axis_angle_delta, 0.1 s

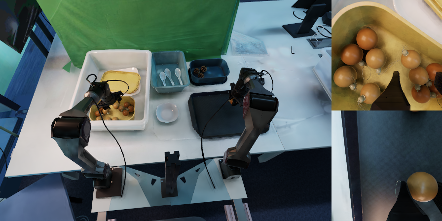R 338 -398 65, -1 -1 -100, -99 -11 1, 36. L 360 266 87, 28 1 -96, 49 -86 14, 51. Camera -179 15 893, 51 -3 -86, -7 -100 -1

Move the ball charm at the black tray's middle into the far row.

right position: 1.6 -6.1 -0.8; rotation: 0.12 0.04 0.99 5.1; gripper: 2.5
left position: 0.0 0.0 0.1; rotation: -0.33 -0.66 0.67 0.3; gripper: 5.2
